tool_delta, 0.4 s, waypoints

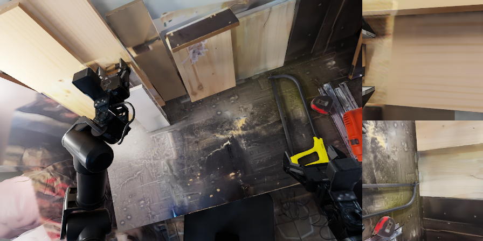R 217 644 40, -11 58 81, 99 0 14, 107. L -337 521 290, -25 28 93, 96 0 27, 67. Camera 852, -21 96 20, 98 22 0

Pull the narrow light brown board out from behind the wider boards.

L500500500500499500497
